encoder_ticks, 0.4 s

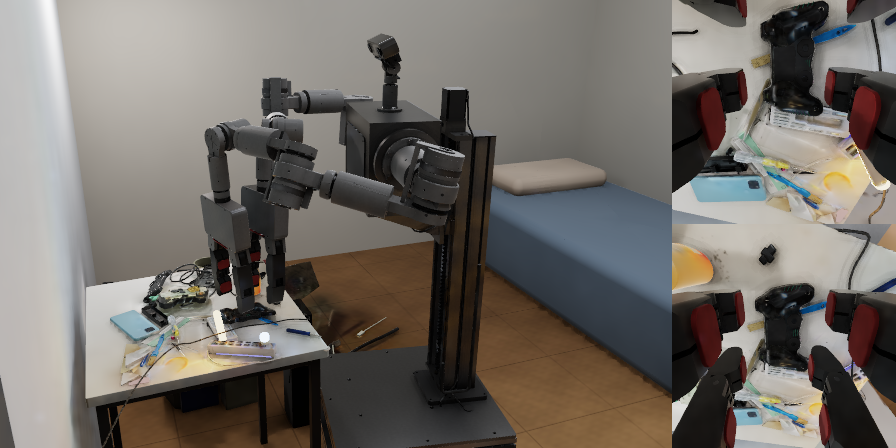R joints 4 112 7 -66 -93 -92 60, 431 13 72, 6 7 -100, -46 89 3, 106. L joints -13 114 19 -32 -122 87 100, 509 43 70, -6 -5 -100, -41 91 -3, 106. Torso joints 488. Base. Camera 497 1649 861, -16 -93 -34, -99 17 0
2088,3323,2124,1300,995,996,2731,106,1895,3341,2265,1680,663,3039,3181,106,488,0,0,2048

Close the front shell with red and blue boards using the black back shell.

2079,3323,2130,1298,985,990,2731,106,1895,3341,2272,1679,656,3037,3181,106,488,0,0,2048
